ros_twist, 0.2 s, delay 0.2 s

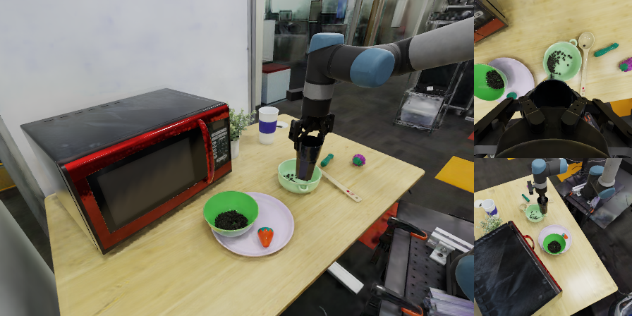R 483 -68 199, -1 0 -100, -49 -87 1, 72. Camera 297 569 561, 49 -68 -54, -82 -58 0

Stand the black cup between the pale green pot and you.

twist: {linear: {x: -0.157, y: 0.034, z: -0.143}, angular: {x: 0.00, y: -0.01, z: 0.06}}
gripper: {position: 0.032}
